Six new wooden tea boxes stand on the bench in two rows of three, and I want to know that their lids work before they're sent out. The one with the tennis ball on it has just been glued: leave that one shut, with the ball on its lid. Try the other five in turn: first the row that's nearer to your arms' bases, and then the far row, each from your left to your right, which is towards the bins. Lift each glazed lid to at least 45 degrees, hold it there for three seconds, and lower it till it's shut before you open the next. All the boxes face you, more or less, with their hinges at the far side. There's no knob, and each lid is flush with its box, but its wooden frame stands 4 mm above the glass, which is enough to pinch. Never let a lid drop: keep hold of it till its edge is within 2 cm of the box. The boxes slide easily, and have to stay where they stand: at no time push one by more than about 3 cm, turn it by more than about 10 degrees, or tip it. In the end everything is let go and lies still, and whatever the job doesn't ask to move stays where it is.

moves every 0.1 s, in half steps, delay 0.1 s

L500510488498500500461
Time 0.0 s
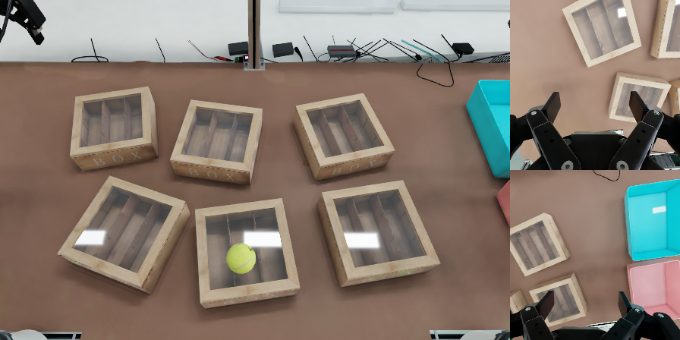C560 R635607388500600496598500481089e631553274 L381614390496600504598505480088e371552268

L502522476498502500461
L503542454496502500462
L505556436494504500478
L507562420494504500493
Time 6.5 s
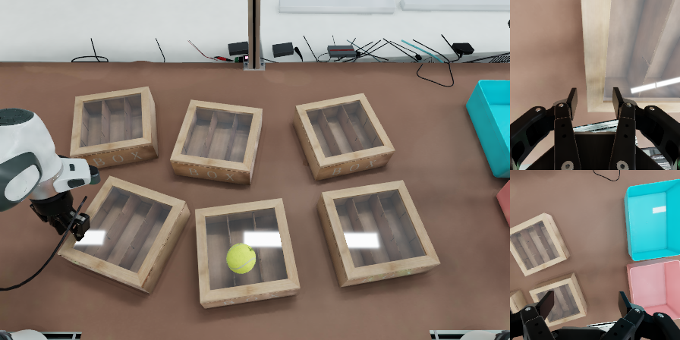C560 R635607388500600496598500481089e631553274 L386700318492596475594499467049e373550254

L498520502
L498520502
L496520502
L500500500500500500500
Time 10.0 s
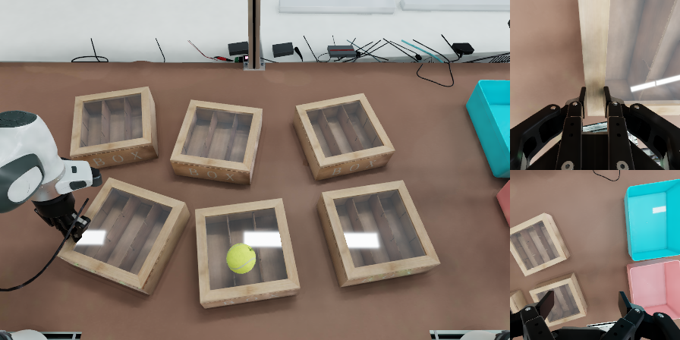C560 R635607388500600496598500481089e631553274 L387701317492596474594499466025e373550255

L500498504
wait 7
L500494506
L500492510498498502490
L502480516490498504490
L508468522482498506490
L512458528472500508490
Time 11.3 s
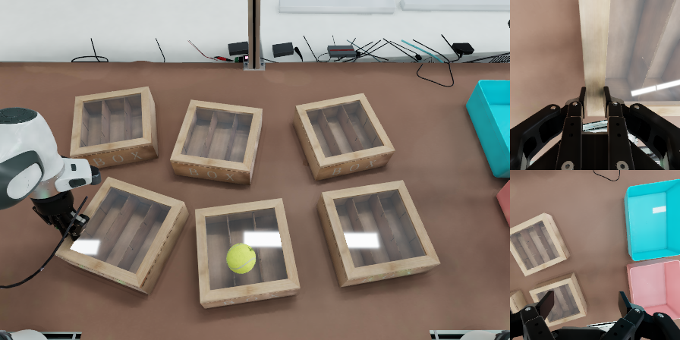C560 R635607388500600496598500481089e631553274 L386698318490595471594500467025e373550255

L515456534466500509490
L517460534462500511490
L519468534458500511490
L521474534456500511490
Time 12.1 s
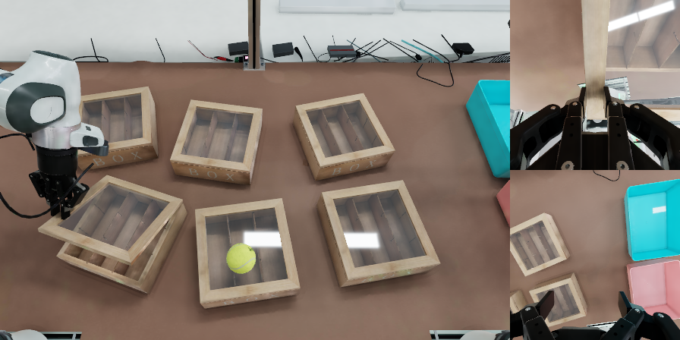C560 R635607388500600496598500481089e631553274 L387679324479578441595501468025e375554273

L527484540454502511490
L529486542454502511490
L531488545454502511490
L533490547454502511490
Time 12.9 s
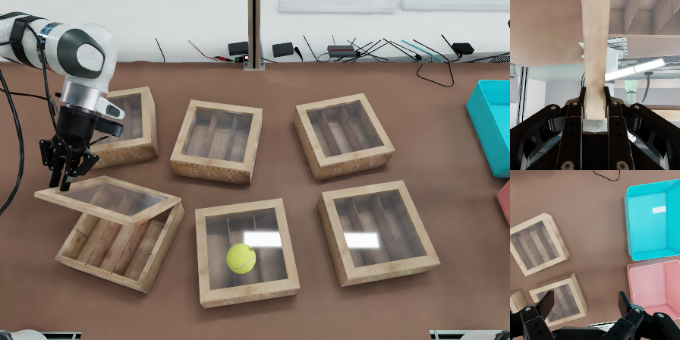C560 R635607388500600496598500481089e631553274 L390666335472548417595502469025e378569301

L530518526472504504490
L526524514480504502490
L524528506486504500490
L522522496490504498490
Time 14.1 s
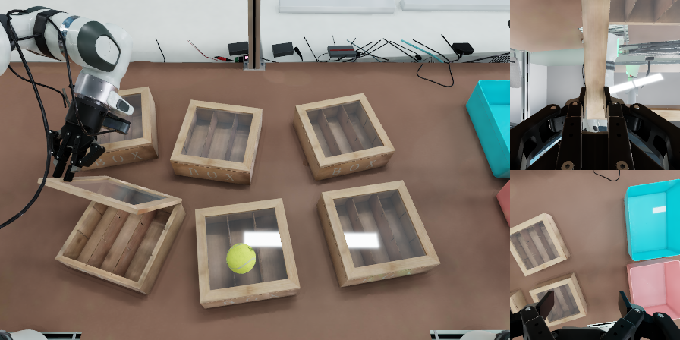C560 R635607388500600496598500481089e631553274 L392664338469539413594502467025e381577308

L508516492494500496490
L504516496496498496490
L502512498
L504510502
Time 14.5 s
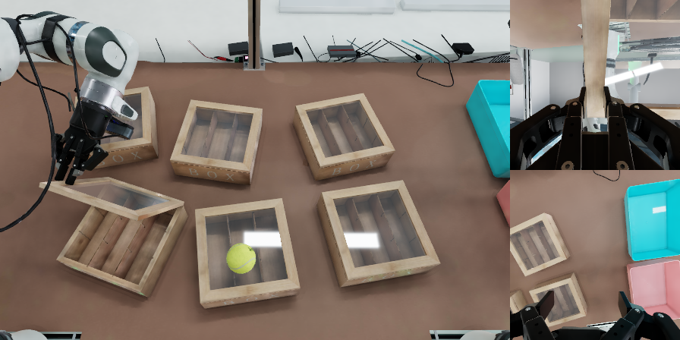C560 R635607388500600496598500481089e631553274 L393665336467535412594502466025e382577309

L504508504502496494490
L504508506502498494490
L506508506502498494490
L506508506
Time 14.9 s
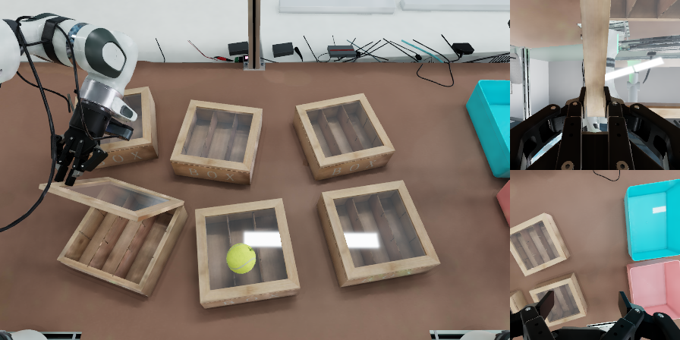C560 R635607388500600496598500481089e631553274 L392665336468535412594501467025e382578309

L506508506
L506508506
L504506506
L504506504
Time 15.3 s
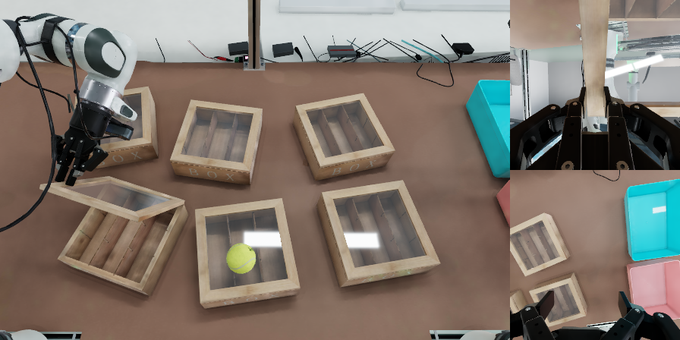C560 R635607388500600496598500481089e631553274 L393665336469536412594500467025e382578309

L504504504
L502504504
L502504504
L502504504
L502504504
L502504504
L502504504
L502504504
L502504504
L502504504
L502504504
R496510490500498500461 L500498496504500498490
R492522478498498500461 L496494488506500498490
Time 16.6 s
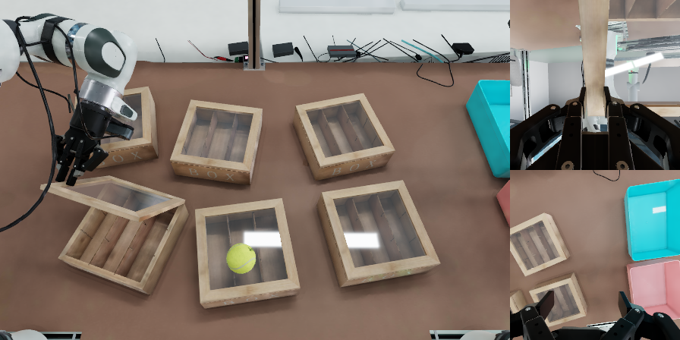C560 R635607388500600496598500481087e631553274 L393665337469536412594499467025e382577309

R485540458496494500463 L494500482510500496490
R477552442498492500480 L492504476514500494490
R471558426498490500500 L490506472518498494490
R479542434500492500500 L490504474516498494490
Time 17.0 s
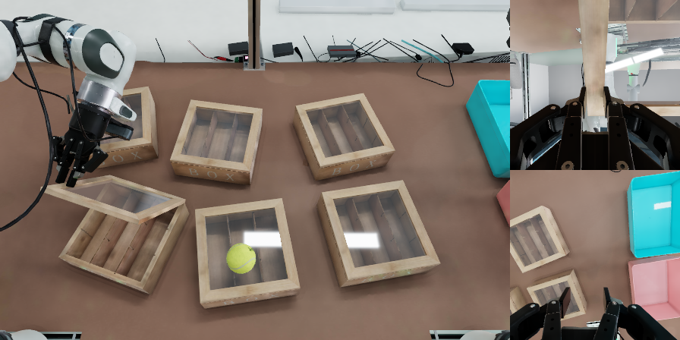C560 R632615384499600492599499483050e631552271 L393667336470540413594499467025e381575307

R481540428500492500500 L488506470518500494490
R481544426500492500500 L487508466518500494490
R479554422500490498500 L485510462520500494490
R483542436502490498500 L487504466518500494490
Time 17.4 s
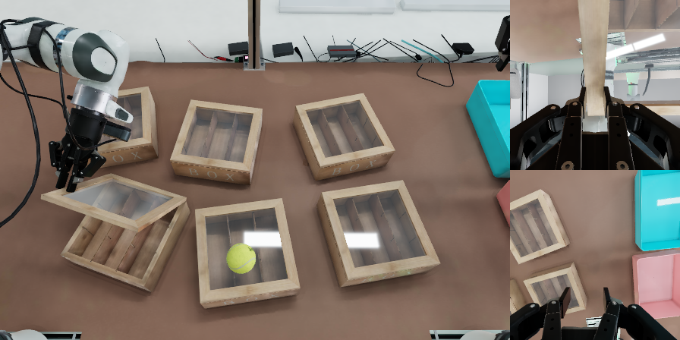C560 R629622375499599489599500486050e631551264 L392670333471548417594499467025e380570302

R483546434502490498500 L487506464518500494490
R485548430502490498500 L487506462520500494490
R483554424500490498500 L485508460522500494490
R487542438502490498500 L487502464516500496490
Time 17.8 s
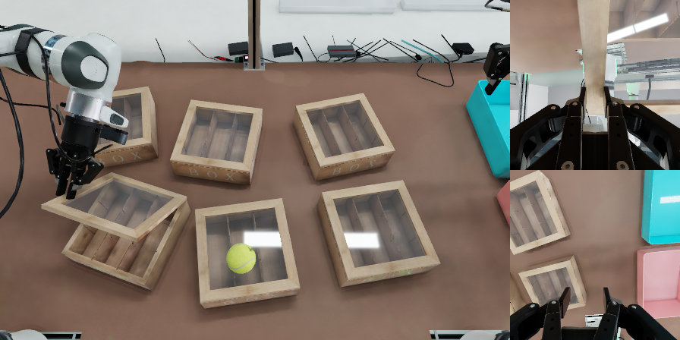C560 R625631366499599487599500489050e631550258 L391673331473556422594499467025e379565296

R487542436502490498500 L487500462518500496490
R485546434502490498500 L485502460518500496490
R483554428500490498500 L485506458520500494490
R487542440502490498500 L487500462516500496490
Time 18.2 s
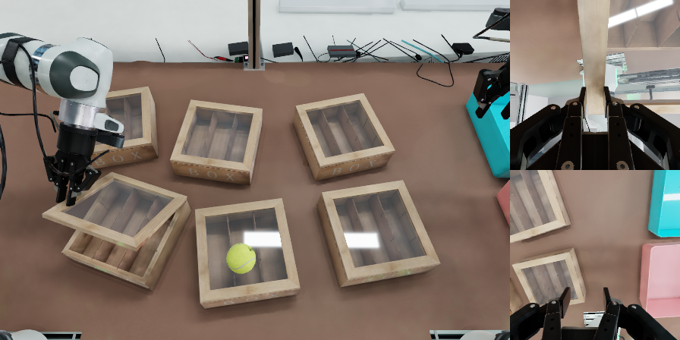C560 R622639358500599484600499493050e631549252 L390677328475563427594499467025e377561290

R487544440502490498500 L487500462516500496490
R485546436502490500500 L485502462518500496490
R483554430502490500500 L485506460520500494490
R487540442502490500500 L487500464516500496490
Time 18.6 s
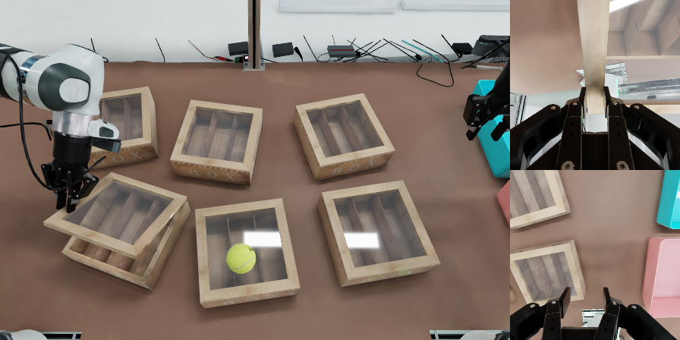C560 R620646351500598482600499496050e631549249 L389680326477569432594499466025e377558285

R485542440502490500500 L487500464516500496490
R483546438502490500500 L487502464518500496490
R479554434502490500500 L485506462520500494490
R483542446502492502500 L487500464516500496490
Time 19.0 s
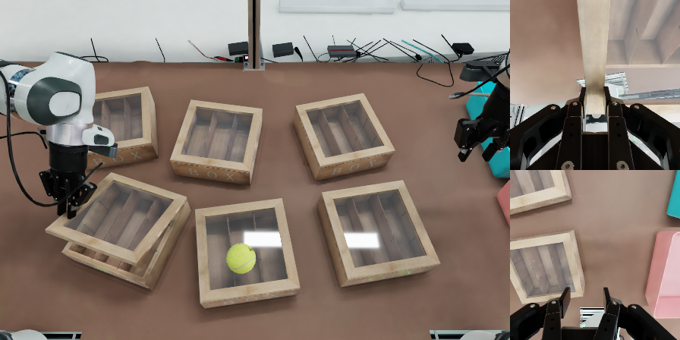C560 R617655342502598480600498500050e631549245 L389684324479577439594499466025e376555278

R483544444502492502500 L487500464516500496490
R481546442502492502500 L487502464516500496490
R477554434502492504500 L485506462518500494490
R479542446502492504500 L487500464514500496490
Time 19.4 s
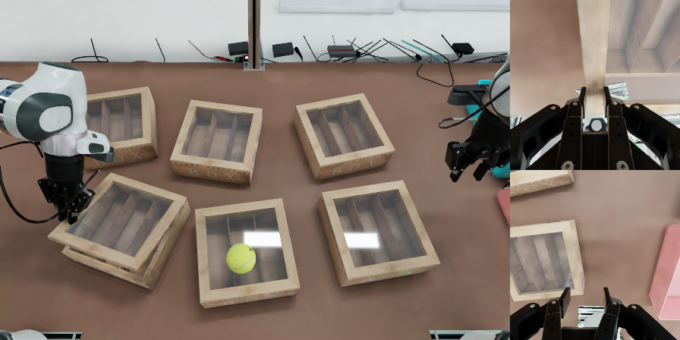C560 R615664335504597478600497504050e631550243 L388688323482582446594499466025e375553272

R477544444502494504500 L487502464516500496490
R475548444502494506500 L487504464516500496490
R473558438502492506500 L485508464518500494490
R477544450502494506500 L487502464514500496490
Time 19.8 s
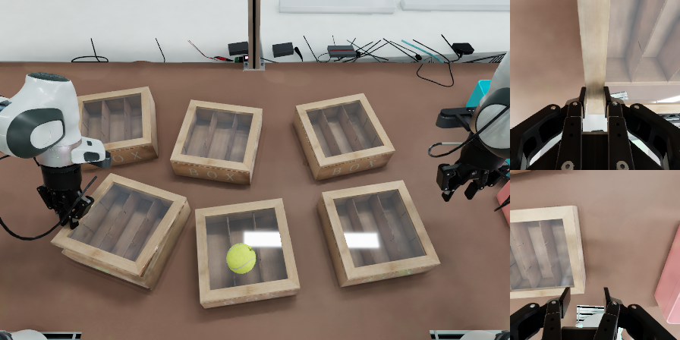C560 R612673328505597476600497508050e631550241 L388692321485587454594499466025e374552267

R477548450502494506500 L487502466514500496490
R477552450500494506500 L487504466514500496490
R475562446500492506500 L487508466516500496490
R479550456500494504500 L487500468512500496490
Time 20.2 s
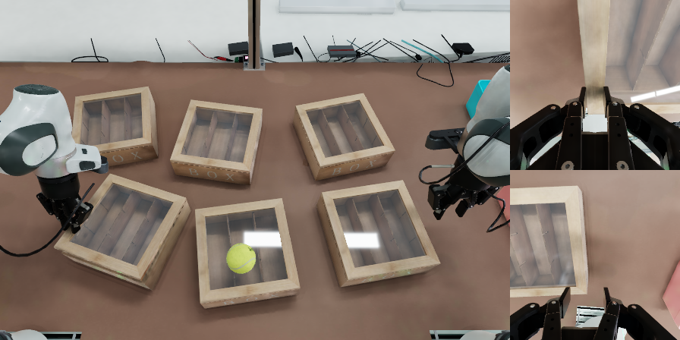C560 R610681321505597475599498511050e631550241 L387696320488591461594499467025e374551263

R479558460500494504500 L487500468512500496490
R479568466498494504500 L486502470512500496490
R478570470496494506500 L486502470512502498490
R482566476496494504500 L486502470512502498490
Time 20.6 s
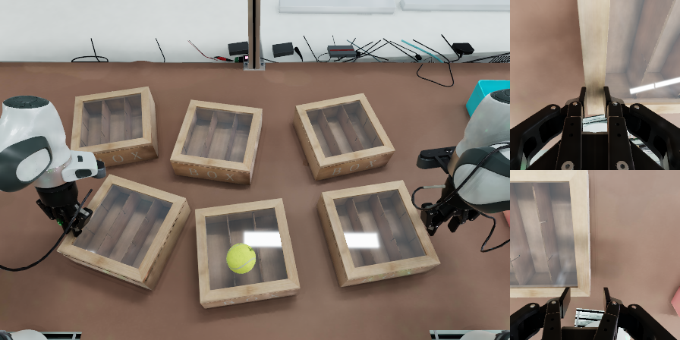C560 R608690315506597475599498515050e631549243 L387699320490594467594498467025e373551260

R486558484496496504500 L486500472510502498490
R488538492496498504500 L486496472508502498490
R488522496 L486494472506502500490
R488510500 L486496472
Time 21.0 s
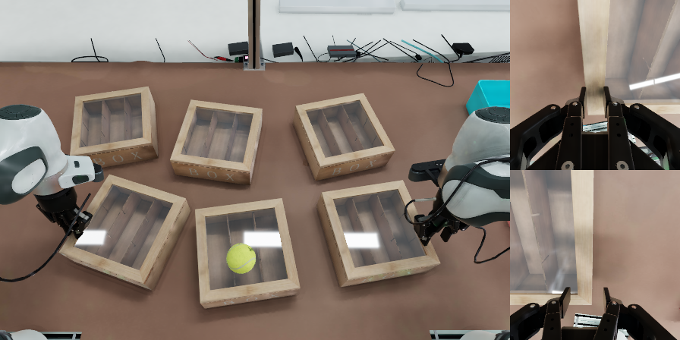C560 R608697313507596473599498516050e629549249 L387701319492596472594498467025e373550258

R488504502 L486496472
R488502504 L486496472500502502524
R490502502 L486494472500502502525
R494502502 L486490472500502502525
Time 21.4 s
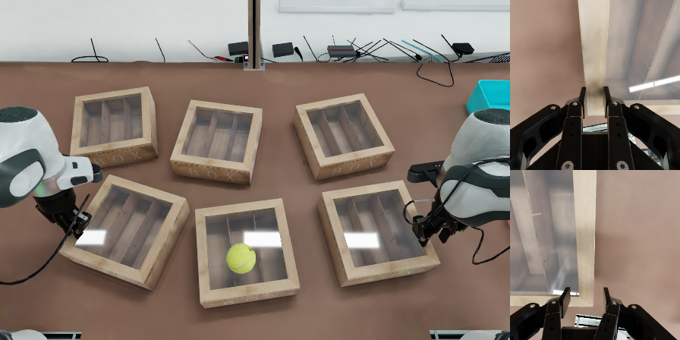C560 R607697313505596473599499516050e629549250 L387701319492596473594498467031e373550256

R496502502 L488482474498502502518
L490462482500502502505
L492444488
L492418490
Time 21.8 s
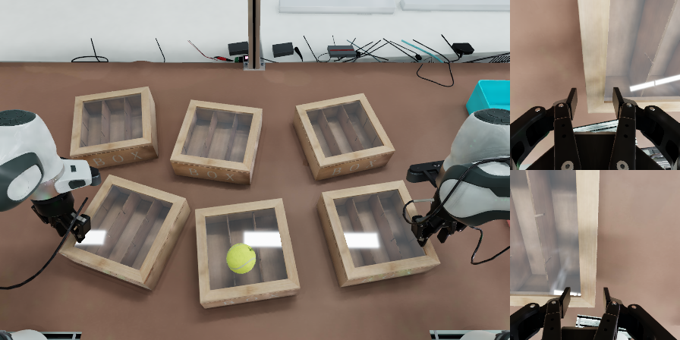C560 R606697313505596473599500516050e629549250 L386700317492596473594499467049e373550253

L492400494
L494404498
L496408506
L496420510
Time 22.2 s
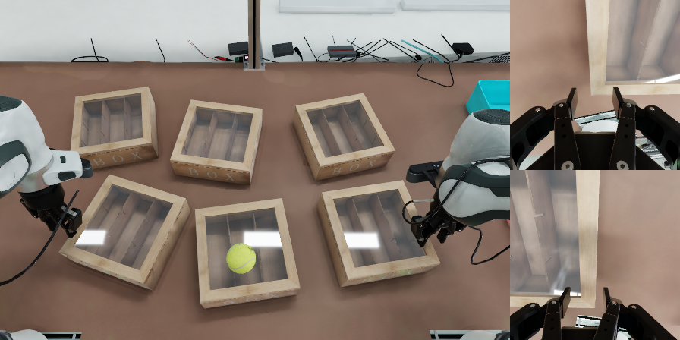C560 R606697313505596473599500516050e629549250 L385689318492596474594499466049e372550244

L496430510
L496440510
L496448508
L496458504
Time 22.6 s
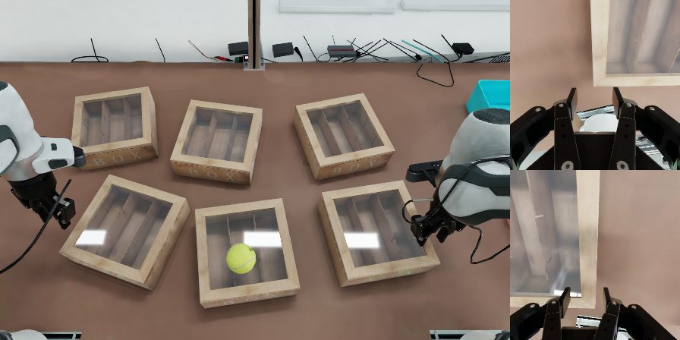C560 R606697313505596473599500516050e629549250 L385682320492596475594499466049e371550239

L494460504
L492462504
L492462506
L490460506
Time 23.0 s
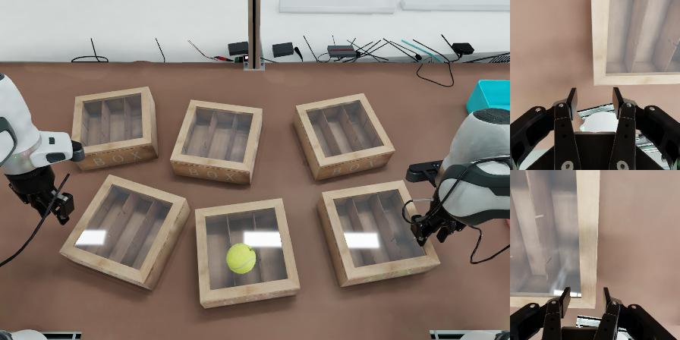C560 R606697313505596473599500516050e629549250 L385680322493596475594498466049e371550239

L490460506
L490466504
L490470500
L490474496
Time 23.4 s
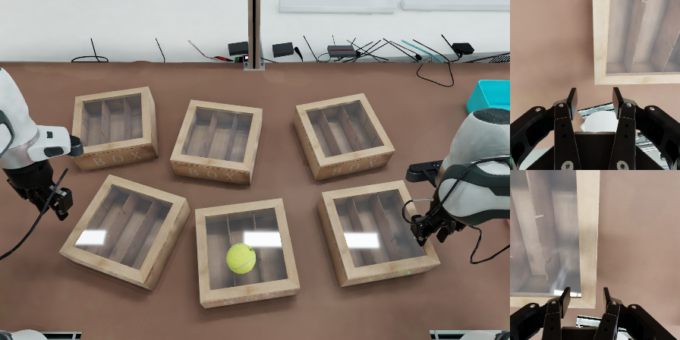C560 R606697313505596473599500516050e629549250 L385678323493596475594498466049e371550239

L490476494
L490476494
L490476496
L490480498
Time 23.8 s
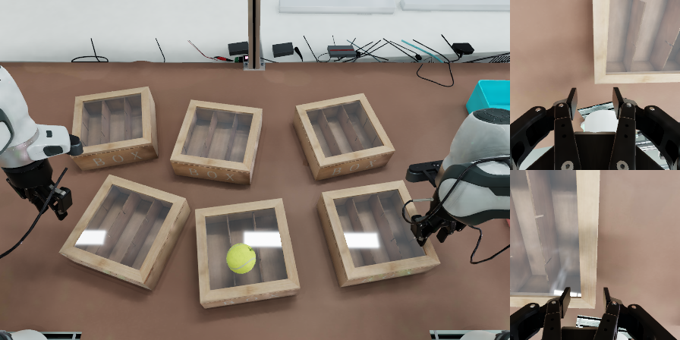C560 R606697313505596473599500516050e629549250 L385677323493596473594498467049e371550239

L492486498
L492492498
L494498498
L494502500
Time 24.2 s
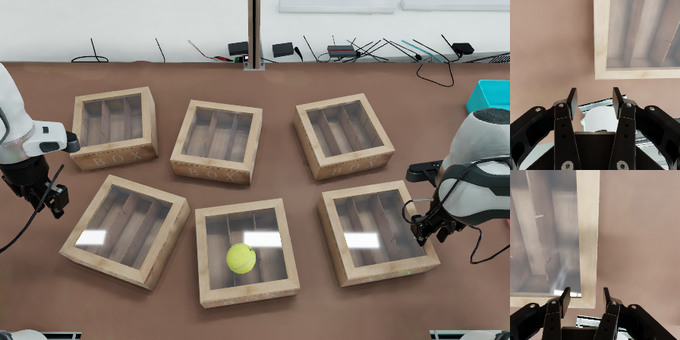C560 R606697313505596473599500516050e629549250 L384675323493596473594498467049e371551238

L494504500
L496504500
L498504500
hold
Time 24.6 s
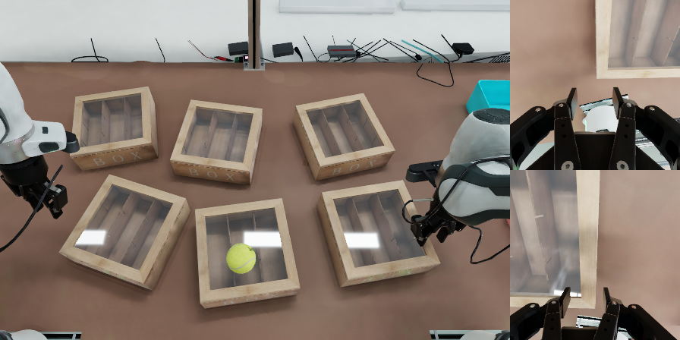C560 R606697313505596473599500516050e629549250 L384675323491596473594499466049e371551238

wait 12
R500504500
R500510500
R500514500
R500520500
R500524502
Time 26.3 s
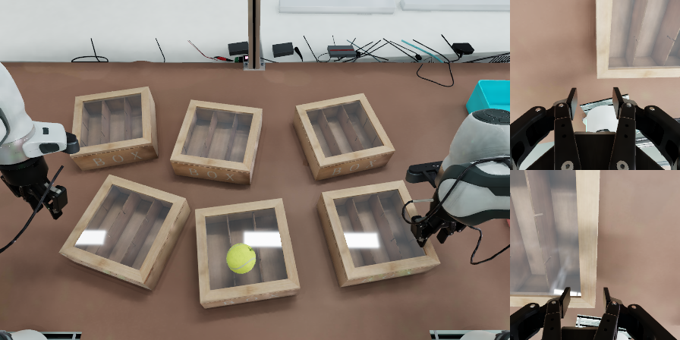C560 R606698312505596472599500516050e628549251 L384675322491596473594499466049e371551238

R500526504
R500526506
R500524506
R500522506
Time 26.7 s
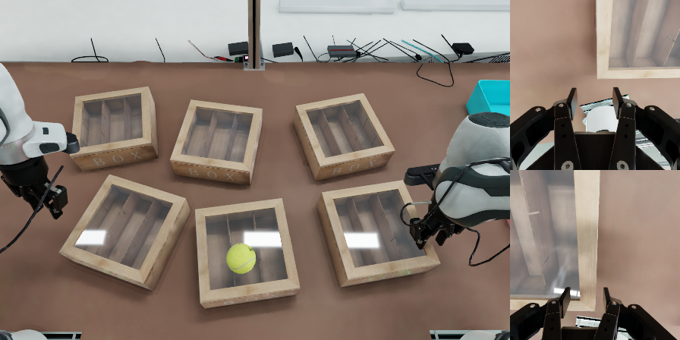C560 R606700312505595471599500516050e628549254 L384675323491596473594499466049e371551238

R500522508
R500522508
R500522508
R500500500500500500500
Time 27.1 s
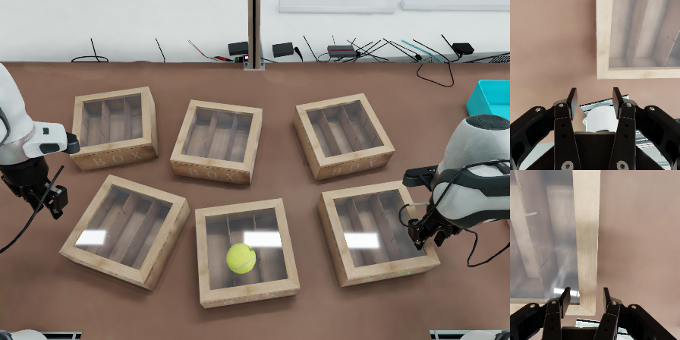C560 R606702312505595471599500516050e627550256 L384675323491596473594499466049e371551238

hold
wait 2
R500500500500500500460
R500500500500500500460
R500500500500500500460
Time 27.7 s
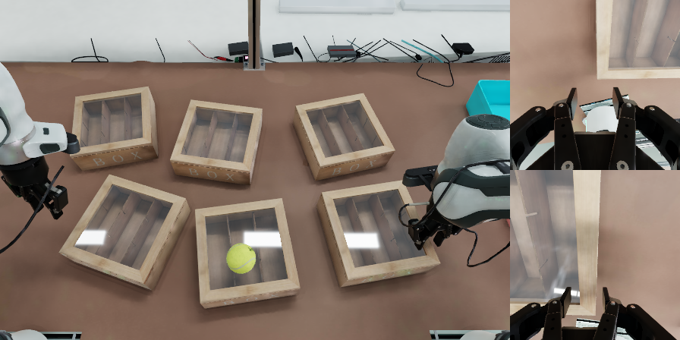C560 R606701313505595471599500516031e627550256 L384675322491596473594499466049e371551238

R504504496500500500470
R504506496500500500476
R504506496500500500476
R504506496500500500476
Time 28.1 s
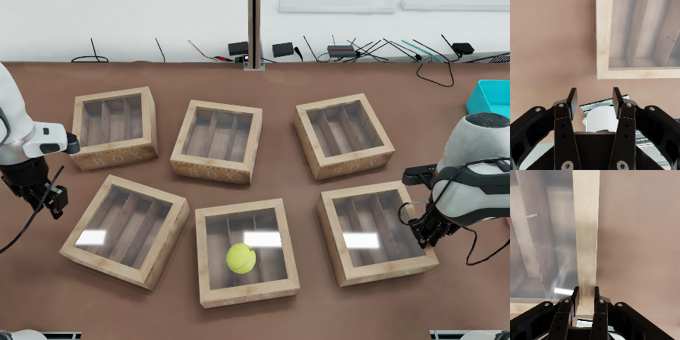C560 R606701313505595471599500516024e627550256 L384675323491596473594499466049e371551238

R504506496
R504506496
R504506496
R504506496
R504506496
R504506496
R504506496
R504506496
R504506496
R504506496
R504506496
R504506496
R504500498498500498490
R504494502496500498490
R502480508488500498490
R502468512478500496490
R500450520468500493490
R497438532464500493490
R495432540460498493490
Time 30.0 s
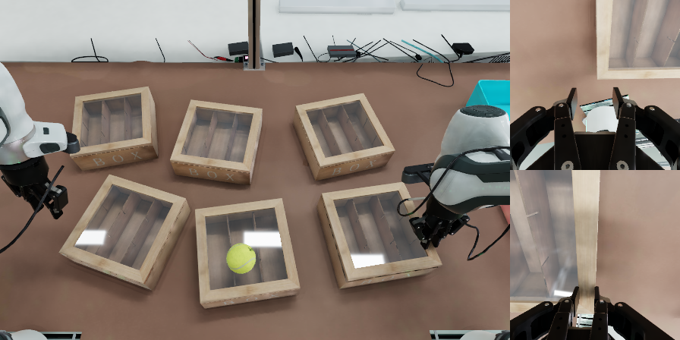C560 R606697312506591459599500515024e627550260 L384675323491596473594499466049e371551238

R495432544460498493490
R495432548460498493490
R495432550460498491490
R495434556460496491490
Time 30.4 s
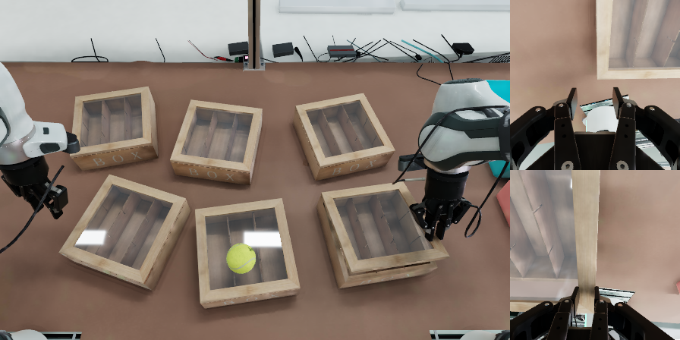C560 R605688314508580441599501515024e625552270 L384675323491596473594499466049e371551238

R495434558460496491490
R495436562460496491490
R497436564460496491490
R497438568462496491490
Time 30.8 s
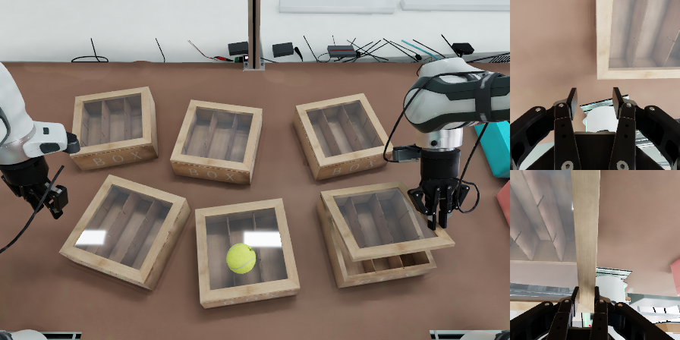C560 R605680318511566426599501515024e622558284 L384675323491596473594499466049e371551238

R495440572462496491490
R495442576462496491490
R495444578462496491490
R495450576466496491490
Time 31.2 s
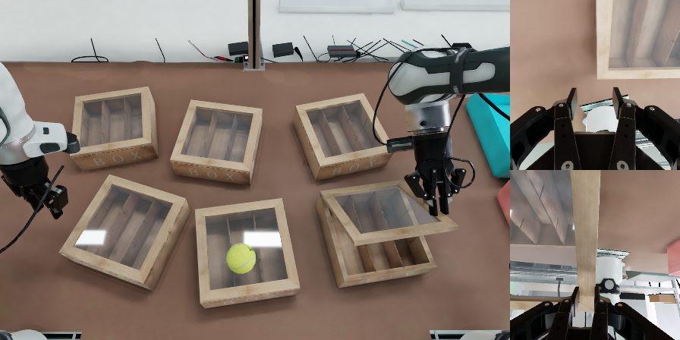C560 R604673323513549414599501515024e619566297 L384675323491596473594499466049e371551238

R493456574470496492490
R495464564478498494490
R495472556486498494490
R497478546494498494490
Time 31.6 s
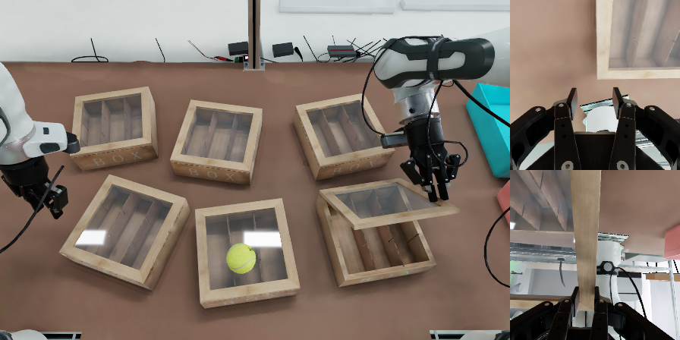C560 R603669329514534407599502516024e617575307 L384675323491596473594499466049e371551238

R497482538
R500476528
R500472520504498496490
R500470518506498496490
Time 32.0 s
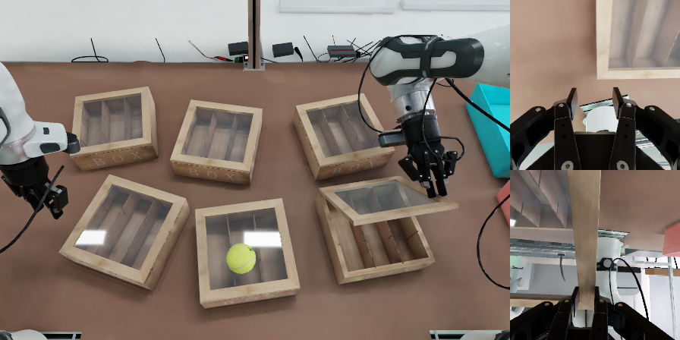C560 R603669330515532406599502516024e617578310 L384675323491596473594499466049e371551238

R500470518506498496490
R500472518506498496490
R500472518506498496490
R500472518506498496490
R502472516504498496490
R502476510
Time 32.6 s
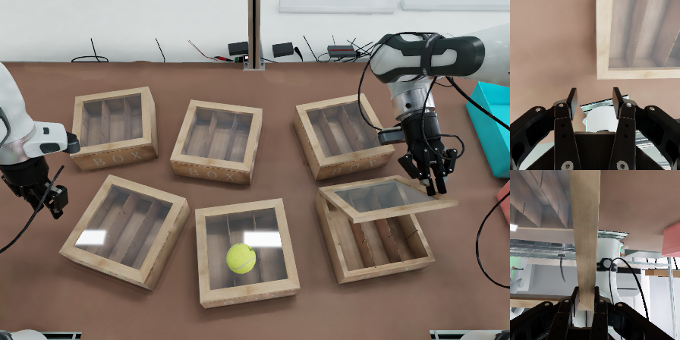C560 R602668332514533407599502516024e617578310 L384675323491596473594499466049e371551238

R504480502
R506486496
R506490492
R506494492
